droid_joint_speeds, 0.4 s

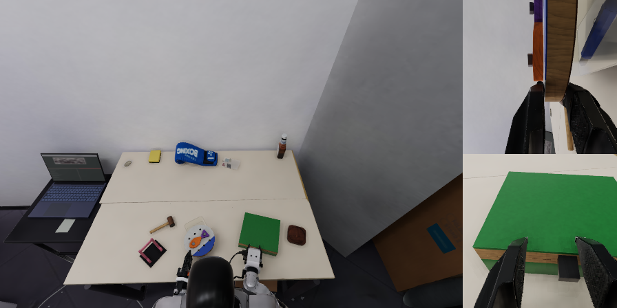R joints 9 -39 34 -48 36 20 -64, 243 -157 79, 92 -20 -33, -20 -98 3, 40. L joints 18 38 -46 -25 66 39 28, 226 135 66, 99 -13 -1, -1 1 -100, 16. Camera -62 -44 1023, 69 -2 -73, -3 -100 0

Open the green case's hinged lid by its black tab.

[0.13, 0.00, 0.01, 0.02, -0.12, -0.15, 0.01, 0.51, 0.00, 0.00, 0.00, 0.00, 0.00, 0.00, 0.00, 1.00]
